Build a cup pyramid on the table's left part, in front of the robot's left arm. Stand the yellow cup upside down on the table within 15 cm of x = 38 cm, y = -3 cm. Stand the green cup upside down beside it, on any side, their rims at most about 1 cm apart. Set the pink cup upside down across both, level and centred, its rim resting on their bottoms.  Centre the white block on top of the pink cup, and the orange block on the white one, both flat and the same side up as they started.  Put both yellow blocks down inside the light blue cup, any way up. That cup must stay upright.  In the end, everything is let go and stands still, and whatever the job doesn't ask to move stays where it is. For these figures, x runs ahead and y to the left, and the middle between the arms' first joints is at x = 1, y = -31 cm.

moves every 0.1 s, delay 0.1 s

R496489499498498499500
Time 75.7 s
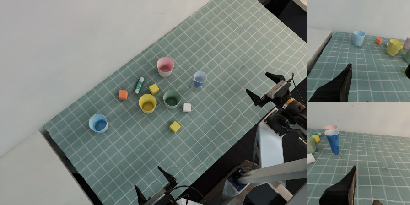C573 R608757353443536574576488564101 L497753259444531577577486562101

R491478499496496498500
R482462500494492496500
R474451502493490496500
R464447506492489494500
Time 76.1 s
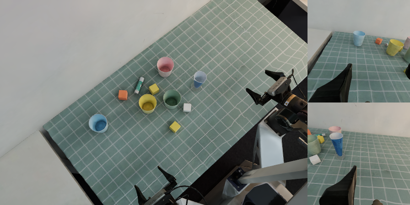C573 R605749353441542569572489568101 L497753259444531577577486562101

R458448508491488493500
R450454510491488493500
R445460512491488493500
R448472511492491493500
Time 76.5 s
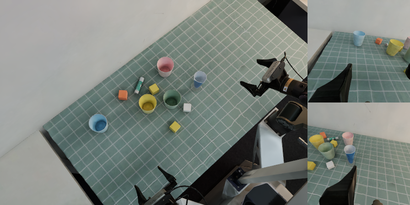C573 R590732355435552555561491579101 L497753259444531577577486562101

R453480510494492493500
R456485507494492494500
R470490506496495496500
R468493504497495496500
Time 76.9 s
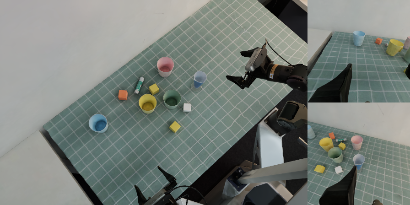C573 R575726358435561545552494585101 L497753259444531577577486562101

R463496503497494496500
R456494503497493495500
R468496504497496496500
R468500503497496496500
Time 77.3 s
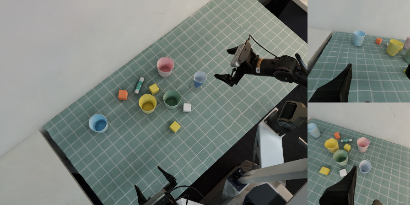C573 R563724358435566537546495589101 L497753259444531577577486562101

R464501501497496496500
R457502501497495495500
R468502500498496496500
R468505500498496496500
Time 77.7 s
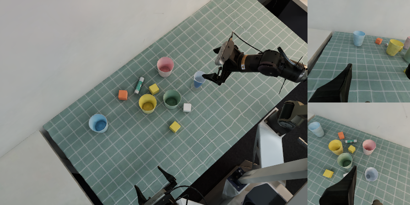C573 R552725358437571532541496591101 L497753259444531577577486562101

R465507498498495496500
R458509497498495496500
R468507497498496497500
R469509496498496496500
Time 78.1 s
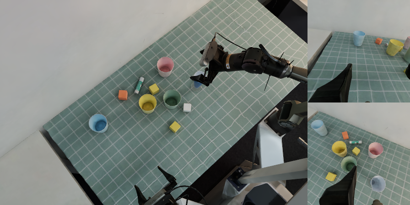C573 R540728357438574526535496593101 L497753259444531577577486562101

R466512494498496496500
R461515493498495495500
R470512494498496497500
R472513493498496496500
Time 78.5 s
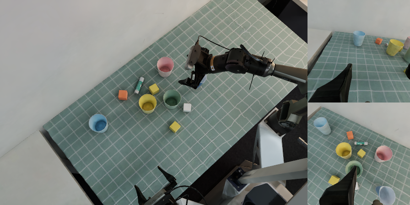C573 R530732355441578521530497595101 L497753259444531577577486562101

R469515490498496496500
R464519488498495496500
R473515490499496497500
R474517490498497497500
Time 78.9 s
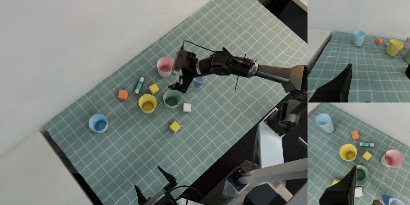C573 R520738352443581517525497597101 L497753259444531577577486562101

R472518488498496497500
R467522485498496496500
R476518487499497497500
R477520486498497496500
